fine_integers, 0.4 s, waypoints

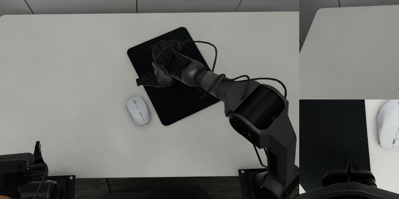R 332 -27 72, 15 3 -99, -21 98 0, 0. L 99 333 271, 86 12 -50, 7 -99 -11, 100. Camera -11 24 943, 31 -1 -95, -4 -100 0
33240,-2713,7189,-3110,29743,198,0,9867,33308,27112,-26156,-142,-14909,9980

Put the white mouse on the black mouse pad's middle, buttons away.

28764,649,9558,-4657,29541,199,7377,9870,33306,27115,-26157,-143,-14911,9980
